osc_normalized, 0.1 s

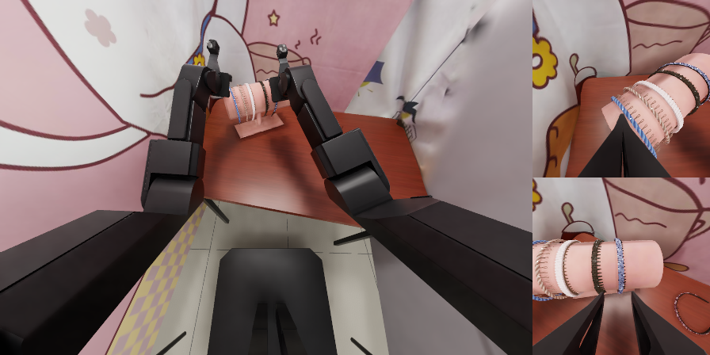R 765 -17 204, 73 23 -64, 30 -95 0, 39. L 784 175 213, 79 -20 -58, -25 -97 -1, 0. Base. Camera 220 26 523, 50 0 -87, 0 -100 0

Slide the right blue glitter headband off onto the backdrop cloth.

[0.008, -0.001, -0.002, 0.001, 0.001, -0.003, 0.24, 0.000, 0.000, 0.000, 0.000, 0.000, 0.000, 1.00, 0.000, 0.000, 0.000]
